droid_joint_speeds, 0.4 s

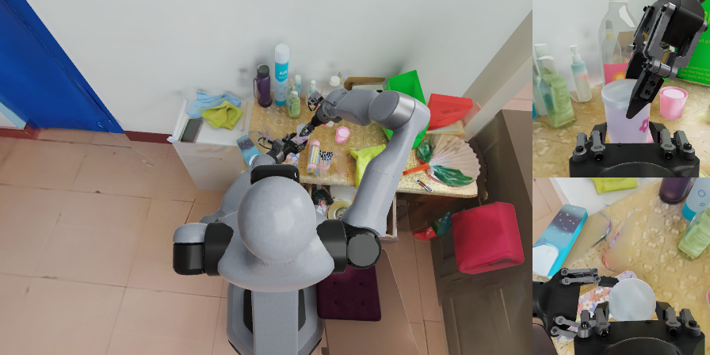R joints -122 -69 51 79 110 -19 -28, 612 -160 147, 26 31 -91, 78 -63 0, 61. L joints 40 -84 8 -84 -15 26 4, 610 -155 106, 70 -63 -35, -67 -74 0, 59. Camera -189 12 1254, 46 1 -89, -3 -100 -2

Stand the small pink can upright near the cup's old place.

[0.00, 0.00, 0.00, 0.01, 0.00, 0.01, 0.02, 0.54, 0.00, 0.00, 0.00, 0.00, 0.00, 0.00, 0.00, 0.49]
